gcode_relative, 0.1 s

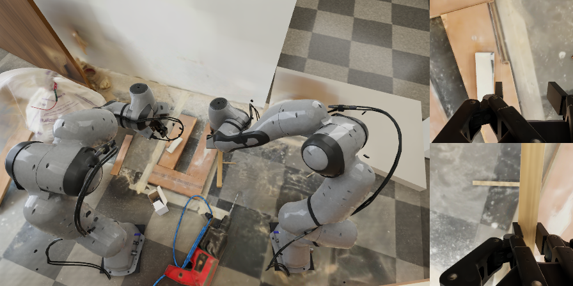R 426 -72 111, -3 -4 -100, 6 100 -4, 23. L 486 243 146, 0 -1 -100, 57 82 -1, 59. Camera -118 -38 1192, 46 0 -89, -2 -100 0

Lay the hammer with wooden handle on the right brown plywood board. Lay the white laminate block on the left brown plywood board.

T1 G91 G1 X5.4 Y8.5 Z-6.9 A-0.1 B-0.1 C0.2 S0.0
T2 G91 G1 X0.0 Y0.0 Z0.0 A0.0 B0.0 C0.0 S59.0
